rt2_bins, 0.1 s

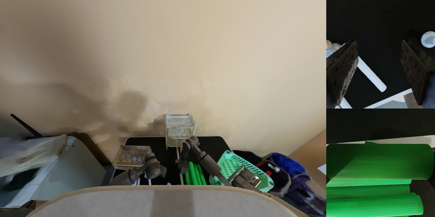R 425 -158 87, 2 0 -100, 100 -8 2, 78. L 368 47 132, 15 -8 -99, -43 -90 1, 40. Base. Camera 54 -2 947, 83 0 -56, 0 -100 0

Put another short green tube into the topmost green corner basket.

0 126 110 139 128 127 129 155 118 112 120 128 127 121 148 128 128 128
